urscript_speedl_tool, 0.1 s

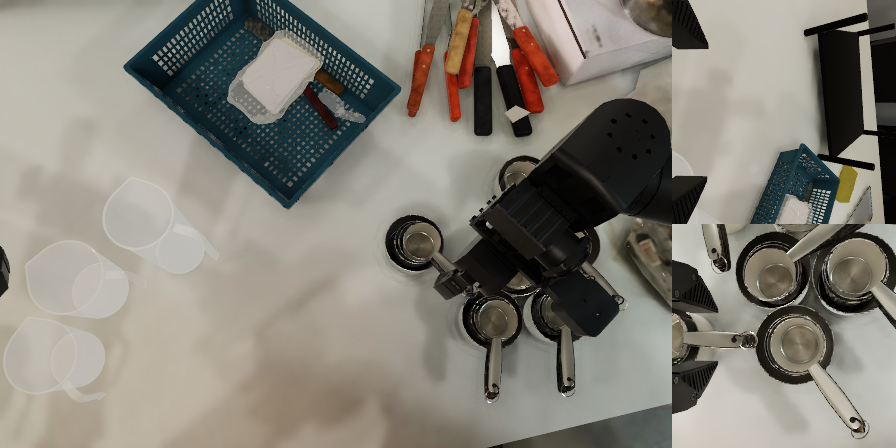R 174 769 149, -6 99 8, -71 1 -70, 47. L -457 674 166, 13 60 79, 99 -3 -14, 108. Camera 866, 0 96 27, 100 0 0

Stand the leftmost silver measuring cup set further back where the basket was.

speedl(in_tool([0.004, -0.003, 0.084, 0.02, 0.00, -0.02]), a=5) # right
rq_move(164) # right
speedl(in_tool([0.000, 0.000, 0.000, 0.00, 0.00, 0.00]), a=5) # left
rq_move(0) # left
